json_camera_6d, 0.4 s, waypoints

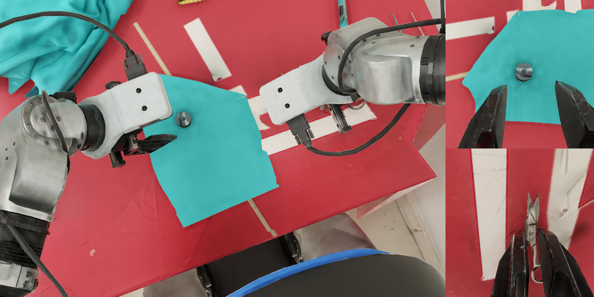R 126 -62 761, -6 20 98, -38 -91 16, 8. L -72 -31 717, 63 -7 77, 32 93 -17, 36. Camera 749, 0 -17 -99
{"right": {"position": [0.126, -0.062, 0.761], "rotation": [-0.922, 0.364, -0.134, -0.383, -0.910, 0.158], "gripper": 0.008}, "left": {"position": [-0.072, -0.031, 0.717], "rotation": [0.708, -0.355, -0.611, 0.320, 0.932, -0.170], "gripper": 0.036}}

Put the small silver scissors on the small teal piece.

{"right": {"position": [0.126, -0.060, 0.744], "rotation": [-0.925, 0.357, -0.126, -0.375, -0.912, 0.167], "gripper": 0.003}, "left": {"position": [-0.109, -0.008, 0.699], "rotation": [0.690, -0.378, -0.617, 0.355, 0.920, -0.166], "gripper": 0.048}}
